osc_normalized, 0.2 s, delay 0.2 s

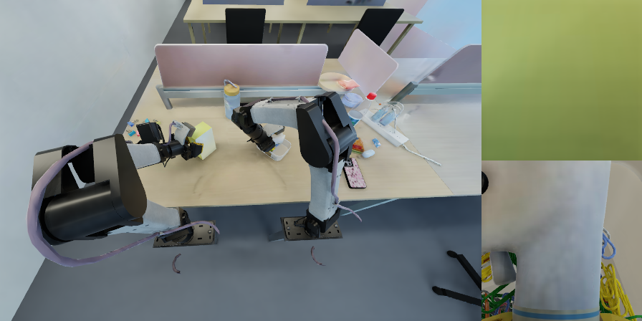R 354 -108 59, 23 -52 -82, -90 -43 2, 32. L 344 207 94, 64 -61 -47, -68 -73 3, 50. Camera -52 43 586, 52 -4 -86, -4 -100 2

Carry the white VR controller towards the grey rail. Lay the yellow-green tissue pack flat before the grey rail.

[0.090, 0.004, 0.088, -0.003, -0.002, 0.111, 1.00, 0.070, 0.010, 0.069, 0.132, 0.004, 0.008, -0.02]
